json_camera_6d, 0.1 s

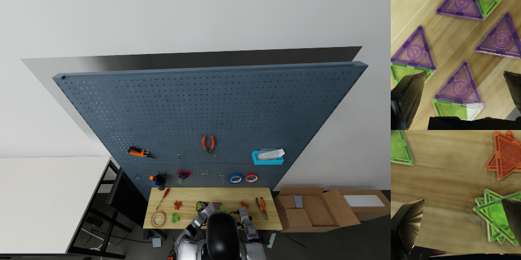R 315 614 1039, -6 17 98, 98 -15 9, 81. L 89 605 1056, 36 33 87, 65 58 -49, 81. Camera 1237, -4 -69 -73
{"right": {"position": [0.315, 0.614, 1.039], "rotation": [-0.163, -0.974, 0.158, 0.985, -0.151, 0.088], "gripper": 0.081}, "left": {"position": [0.089, 0.605, 1.056], "rotation": [0.666, -0.746, 0.002, 0.651, 0.580, -0.489], "gripper": 0.081}}

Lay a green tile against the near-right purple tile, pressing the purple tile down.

{"right": {"position": [0.338, 0.615, 1.038], "rotation": [-0.090, -0.980, 0.180, 0.996, -0.084, 0.040], "gripper": 0.081}, "left": {"position": [0.095, 0.601, 1.063], "rotation": [0.690, -0.723, -0.025, 0.623, 0.611, -0.488], "gripper": 0.082}}
